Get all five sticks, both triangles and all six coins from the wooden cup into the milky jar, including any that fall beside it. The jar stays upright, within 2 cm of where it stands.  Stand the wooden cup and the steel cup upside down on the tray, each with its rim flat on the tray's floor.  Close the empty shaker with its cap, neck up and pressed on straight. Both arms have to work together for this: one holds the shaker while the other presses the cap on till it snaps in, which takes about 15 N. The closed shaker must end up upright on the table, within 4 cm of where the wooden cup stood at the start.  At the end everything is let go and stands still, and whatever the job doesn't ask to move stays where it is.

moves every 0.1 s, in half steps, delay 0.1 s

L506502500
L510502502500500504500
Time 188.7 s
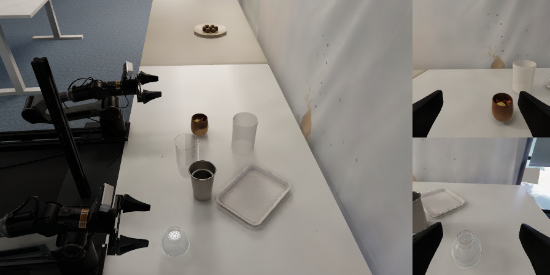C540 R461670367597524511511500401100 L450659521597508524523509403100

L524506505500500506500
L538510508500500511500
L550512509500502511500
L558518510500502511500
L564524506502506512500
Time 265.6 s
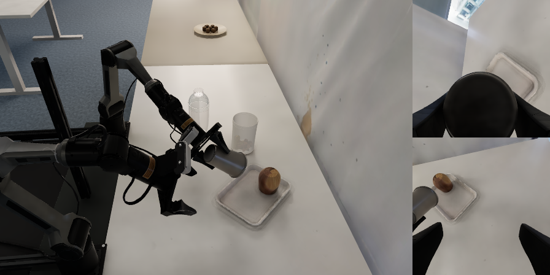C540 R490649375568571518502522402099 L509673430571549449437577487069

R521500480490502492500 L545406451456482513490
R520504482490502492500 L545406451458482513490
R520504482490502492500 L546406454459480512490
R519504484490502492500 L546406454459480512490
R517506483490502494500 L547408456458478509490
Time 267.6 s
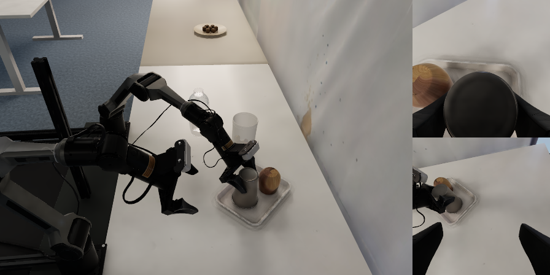C540 R490647375570570517503521402099 L533691421555575462442502419069

R517506483490502494500 L520432478487504478490
R517506483490502494500 L516446481490504481490
R517506483490502494500 L513458484493504484490
R517506483491502494500 L510466485495504485490
R517506483491502494500 L510472487496504488490
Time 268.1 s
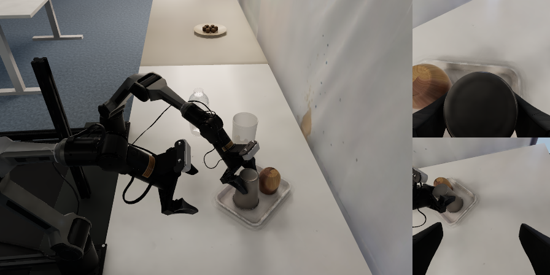C540 R490647375570570517503521402099 L533691421556574461442500418069

R517506485491502494500 L510472487496504488490
R517506483490502494500 L508478486498504488490
R517506483490502494500 L505484487497504490490
R517506485491502494500 L504488489499504491490
R517506483491502494500 L504494489501504492490
R517506483491502494500 L502498490500504494490
R517506483491502494500 L502500490500504494490
R517506483490502494500 L502500490502506494526
R517506483490502494500 L502498490502506494526
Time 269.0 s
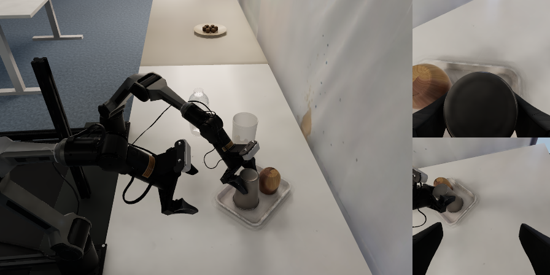C540 R490647375570570517503521402099 L534691421556573461443500418070

R517506483491502494500 L502498490502506494521
R517506483491502494500 L503484488499504491500
R517506485491502494500 L505470487498504488500
R517506483490502494500 L508468486496504488500
R517506483490502494500 L509464484496506488500
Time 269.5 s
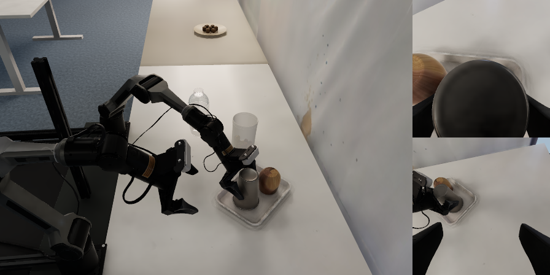C540 R490647375570570517503521402099 L532696421553576463443500418092

R517506485491502494500 L509464484497506486500
R517506483491502494500 L509464484497506486500
R517506483491502494500 L509464484496504488500
R517506485491502494500 L509464484497504486500
R517506483490502494500 L509462484497504486500
R517506483490502494500 L509462484496506488500
R517506485491502494500 L509464484496506488500
R517506483491502494500 L509462484497506486500
R517506483491502494500 L509462484497504486500
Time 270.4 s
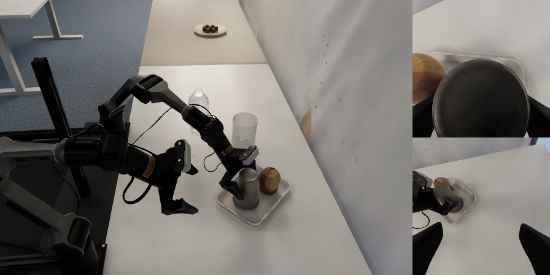C540 R490647375570570517503521402099 L532696422553576463443500418092

R517506485491502494500 L509462484494504487500
R517506483490502494500 L509464484496506488500
R517506483490502494500 L509462484496506488500
R517506485491502494500 L509462484495504485500
R500500500500500500500 L500500500500500500500
hold
R503502497 L503490497
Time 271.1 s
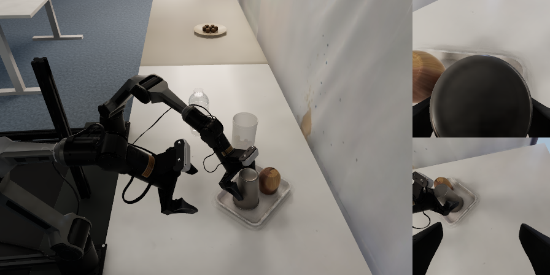C540 R490647375569570518503522402099 L532698422552578464443500418092

R509506493 L507478492497502492500
R513508490494502498500 L508472490496502490500
R513508488494502498500 L508474490497502492500
R513508488493502495500 L506470491497502492500
R515508489493502495500 L503466493497502492500
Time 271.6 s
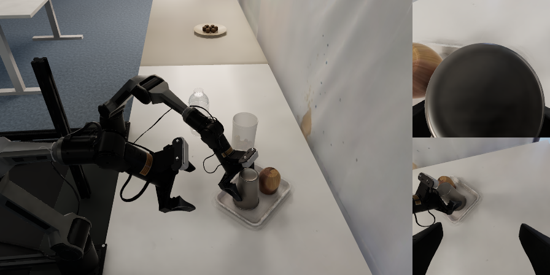C540 R489646376568570519503524403099 L531700423550579465443500418092

R515508489493502495500 L496450499497502492500
R516510487493502497500 L488436504497502492500
R516510487493502497500 L478412511496502490500
R516510487493502497500 L473392515496502490500
R516510487493502497500 L464380520496502490500
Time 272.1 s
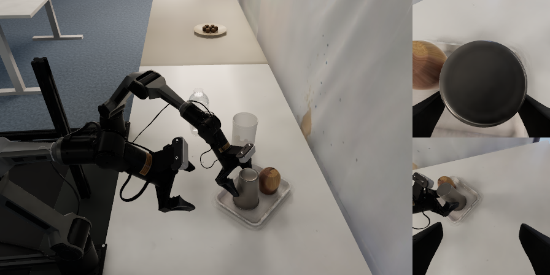C540 R488646376569570519503524403099 L528695425550580465443500418092

R516510487493502497500 L458374524496502490500
R515508489495502496500 L457380528497502492500
R513510490 L458390529499502493500
R507512494 L470414522499502493500
R504512495 L480434513499502493500
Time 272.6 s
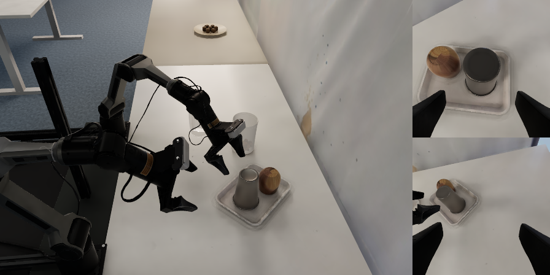C540 R490645376570569518503523403099 L519676431550579465443500418092

R504510495 L495454502497502492500
R504510495 L503464493497502490500
R504510495 L506468491497502490500
R504510495 L506468491496502490500
R504510495 L506468491496504490500
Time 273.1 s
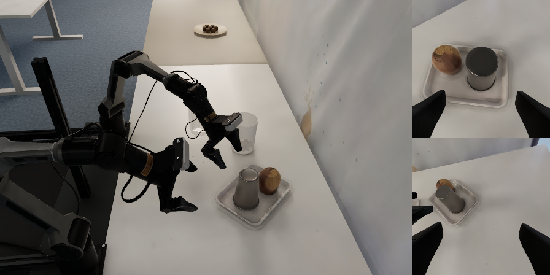C540 R490646376570569518503523403099 L517673432550579465444499417092

R504510495 L506468491496504490500
R502508494 L507468492498504488500
R501504496 L507468492497504490500
L506468491496504490500
L506468491496504488500
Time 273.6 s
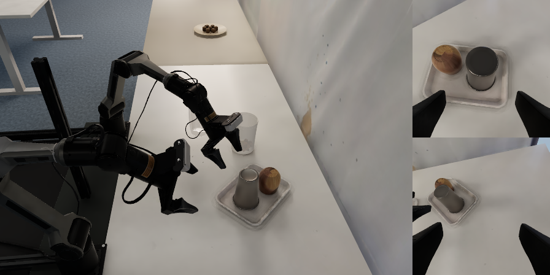C540 R490647375570569518503522403099 L517673432550580465444499417092

L506468491496502490500
L507468492496502490500
L508466490496504488500
L508466490496504488500
L508466490496504488500
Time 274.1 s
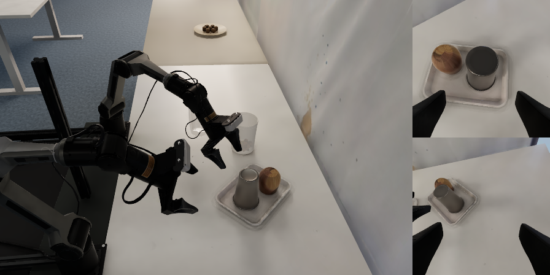C540 R490647375570569518503522402099 L517673432550580465444499417092

L507466492496504488500
L506466490496504488500
L508466490496502490500
L508466490496502490500
L506466490496504488500
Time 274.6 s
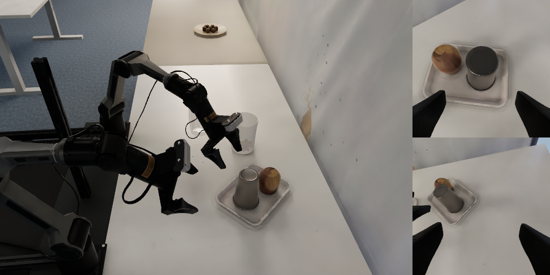C540 R490647375570569517503522402099 L517673432550580465444499417092

L506466490496504488500
L508466490496504488500
L508466490496504488500
L508468490496504488500
L506466490496504488500
done
